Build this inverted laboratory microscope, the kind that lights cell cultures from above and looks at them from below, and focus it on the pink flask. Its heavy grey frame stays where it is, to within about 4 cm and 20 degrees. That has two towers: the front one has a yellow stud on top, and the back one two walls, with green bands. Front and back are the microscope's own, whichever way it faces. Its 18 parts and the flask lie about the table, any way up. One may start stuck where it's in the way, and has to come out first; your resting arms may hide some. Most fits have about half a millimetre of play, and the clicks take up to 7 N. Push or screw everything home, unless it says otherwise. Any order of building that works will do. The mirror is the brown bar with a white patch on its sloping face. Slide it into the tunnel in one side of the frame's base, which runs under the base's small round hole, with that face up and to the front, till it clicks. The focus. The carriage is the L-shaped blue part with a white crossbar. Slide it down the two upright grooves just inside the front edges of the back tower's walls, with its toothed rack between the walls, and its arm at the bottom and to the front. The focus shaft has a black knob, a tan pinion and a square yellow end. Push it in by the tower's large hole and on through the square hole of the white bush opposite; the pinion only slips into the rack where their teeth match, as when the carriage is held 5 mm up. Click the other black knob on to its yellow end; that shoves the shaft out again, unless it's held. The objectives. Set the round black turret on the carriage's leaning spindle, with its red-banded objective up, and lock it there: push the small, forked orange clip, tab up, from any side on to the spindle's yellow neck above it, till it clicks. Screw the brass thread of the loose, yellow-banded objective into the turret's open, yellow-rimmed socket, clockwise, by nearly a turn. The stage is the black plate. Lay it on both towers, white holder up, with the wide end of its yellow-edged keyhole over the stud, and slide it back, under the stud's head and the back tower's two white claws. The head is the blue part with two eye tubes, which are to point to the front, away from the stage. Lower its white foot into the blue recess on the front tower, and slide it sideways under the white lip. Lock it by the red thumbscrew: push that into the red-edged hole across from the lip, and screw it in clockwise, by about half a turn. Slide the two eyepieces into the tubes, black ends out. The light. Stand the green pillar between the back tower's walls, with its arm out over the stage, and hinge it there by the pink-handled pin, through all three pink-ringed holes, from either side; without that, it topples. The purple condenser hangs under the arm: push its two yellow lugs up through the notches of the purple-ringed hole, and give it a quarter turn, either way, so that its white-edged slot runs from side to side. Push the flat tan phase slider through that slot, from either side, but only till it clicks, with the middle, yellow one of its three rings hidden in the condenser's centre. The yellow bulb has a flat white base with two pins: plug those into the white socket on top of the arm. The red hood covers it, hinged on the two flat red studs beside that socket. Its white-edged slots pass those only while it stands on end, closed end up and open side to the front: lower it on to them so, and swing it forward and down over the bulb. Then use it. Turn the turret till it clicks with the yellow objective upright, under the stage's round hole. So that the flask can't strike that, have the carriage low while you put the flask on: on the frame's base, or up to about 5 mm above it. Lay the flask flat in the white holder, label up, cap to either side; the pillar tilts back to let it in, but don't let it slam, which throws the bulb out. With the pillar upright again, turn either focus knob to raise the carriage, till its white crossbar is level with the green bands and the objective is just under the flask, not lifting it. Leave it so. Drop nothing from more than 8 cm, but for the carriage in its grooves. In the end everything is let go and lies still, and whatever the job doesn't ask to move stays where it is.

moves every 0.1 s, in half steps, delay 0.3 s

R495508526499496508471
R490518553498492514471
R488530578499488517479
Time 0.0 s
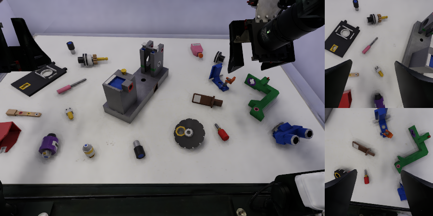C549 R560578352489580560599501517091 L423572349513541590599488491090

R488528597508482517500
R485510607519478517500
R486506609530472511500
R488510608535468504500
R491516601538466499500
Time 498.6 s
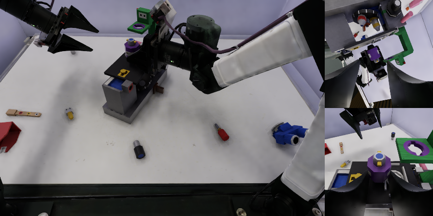C549 R482578365409500542542500591038 L455574372572568513520461590057

R509508525494498499490
R504508515
R505508513
R506508511
R505506513
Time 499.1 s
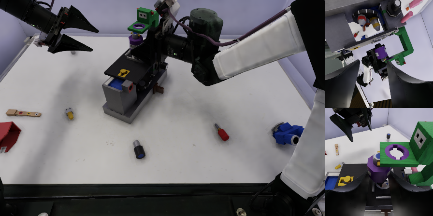C549 R484576371410500543543500590038 L455574372572568513520461590057

R508506517
R506506516
R504506511
R503508508
R501508507
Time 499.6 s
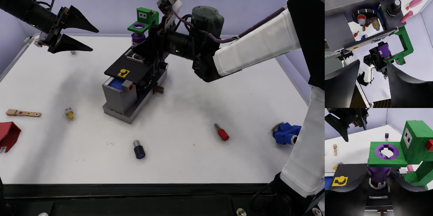C549 R486576374410500543543501590038 L455574372573568513520461590057

R502506505
R501506503
R502506501
R500506500
R500506500
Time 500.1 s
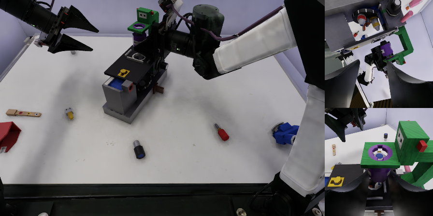C549 R486577376409500542542502591038 L455574372573567513520461590057

R500506500
hold
hold
hold
hold
hold
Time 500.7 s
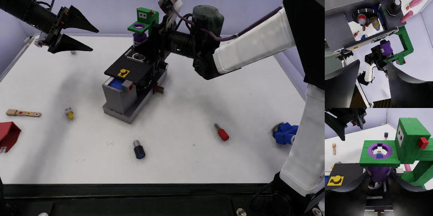C549 R486577376409501542542502591038 L455574372573567513520461590057

R500496500
R500492500
R500488500
R500486500
R500484500
R501480498
R501478498
R501476498
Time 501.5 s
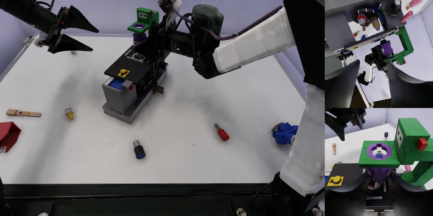C549 R486577376409501542542503591038 L455574372573567513520461590057

R502472496
R503468497
R502466496
R502462496506500502490
R502460496507500503490
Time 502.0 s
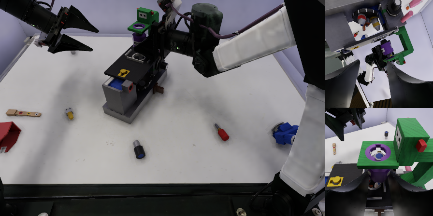C549 R486578377409503542542504591038 L455574372573567513520461590057

R502462494507500503490
R502464494507500503490
R502464494507500503490
R502462494507500503490
R502464494507500503490
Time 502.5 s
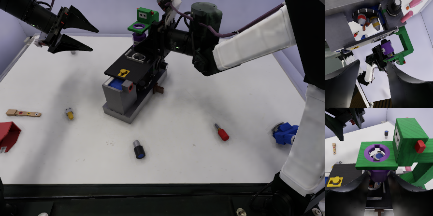C549 R486578377409503542542504591038 L455574372573567513520461590057

R502472496507500503490
R501486498
R497490497
R497492497
R497492497
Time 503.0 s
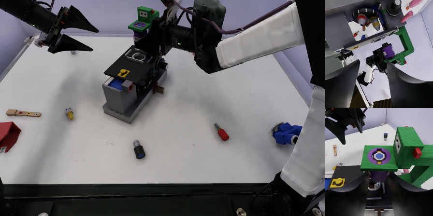C549 R487574377409502542542503591038 L455574372573567513520461590057

R499492497
R498492499
R500492500
R500492500
R500492500
R500492500
R500494500
R499494497
R499496497
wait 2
R499506497
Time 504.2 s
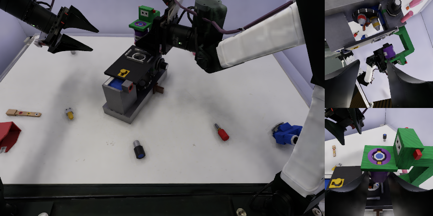C549 R487573377410501543543502590038 L455574372573567513520461590057

R499510497
R499510497
R497508497496508498490
R495506496496516498490
R495506496496528498490
R499504497496538498490
R501502503496544498490
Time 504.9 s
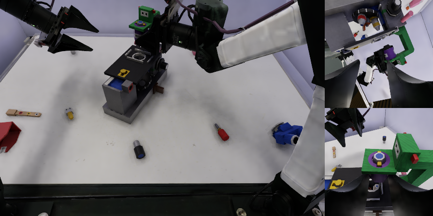C549 R487572377410500544544501590038 L455574372573567513520461590057

R504500506498546499490
R504500506498548499490
R507500505498548499490
R507500503498548499490
R509500504498548499490
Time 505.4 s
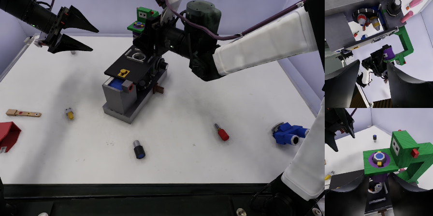C549 R486573377423501564564502577038 L455574372573567513520461590057

R509502504500548500490
R510502502500550500490
R510502502500550500490
R509502504499550502490
R507500505499550502490
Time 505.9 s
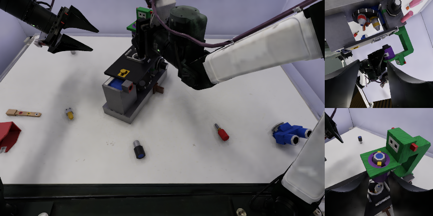C549 R486573377441502581581501559038 L455574372573567513520461590057

R503498508499550502490
R502498510499552502490
R502498510499552502490
R502498510499552502490
R503500508499552502490
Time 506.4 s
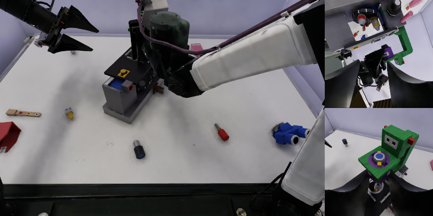C549 R488573376464503593593500536038 L455574372573567513520461590057

R503500508499554502490
R504500506499554502490
R505500504499554502490
R506502502499554502490
R506502501500554500490
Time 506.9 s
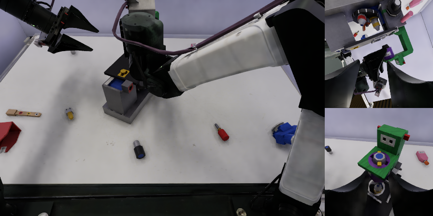C549 R488573377490503599599499510038 L455574372573567513520461590057

R507502499500554500490
R509502499500552500490
R510502498498550499490
R508504497498542499490
R508504497498536499490
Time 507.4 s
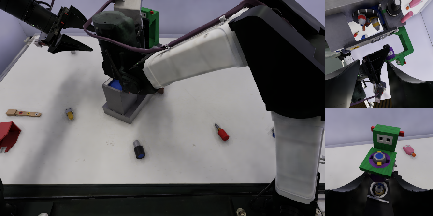C549 R488572378520502598598500480038 L455574372573567513520461590057

R506504496498528499490
R506504496498524499490
R506506496499520497490
R504506495499516497490
R504506495501514498490
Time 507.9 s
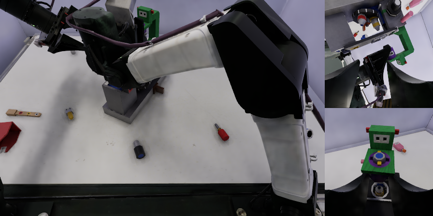C549 R488572378535503593594500465038 L455574372573567513520461590057

R504506495499512497490
R504506495499512497490
R504506495499510497490
R504506495499508497490
R504506495
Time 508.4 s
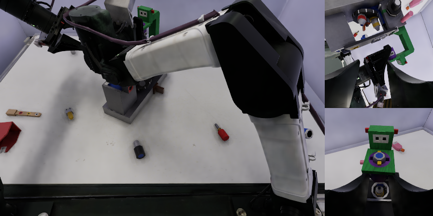C549 R488572378538503593593500462038 L455574372573567513520461590057

R503506497
R501506498
R501506498
R500506500
R500506500
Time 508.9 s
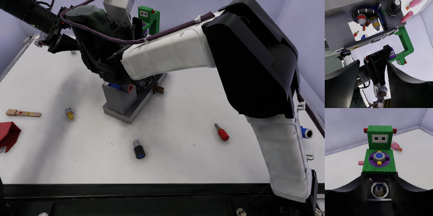C549 R489572378542502591591501458038 L455574372573567513520461590057

R498506499 L491516496498498510476
R498508499 L482530490496494520476
R500510500 L467552481492490534483
R500510500 L455568474489486545500
R500510500499498497517 L442572473490482553500
